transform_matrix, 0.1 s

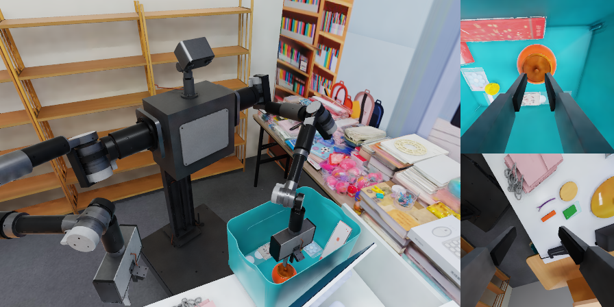R 436 -469 301, 0 0 -100, 72 -69 0, 54. L 594 8 130, 0 0 -100, -20 -98 0, 22. Base. Camera 901 -538 997, -62 55 -56, 66 75 0
right matrix: 0.693 0.721 -0.003 0.436 0.721 -0.693 0.002 -0.469 -0.001 -0.004 -1.000 0.301; gripper: 0.054
left matrix: 0.981 -0.195 0.000 0.594 -0.195 -0.981 0.002 0.008 -0.001 -0.002 -1.000 0.130; gripper: 0.022
base: 0.000 0.000 0.000

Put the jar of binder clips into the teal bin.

right matrix: 0.695 0.719 -0.003 0.436 0.719 -0.695 0.002 -0.469 -0.001 -0.004 -1.000 0.301
left matrix: 0.981 -0.195 -0.002 0.592 -0.195 -0.981 0.003 0.009 -0.002 -0.003 -1.000 0.177; gripper: 0.023
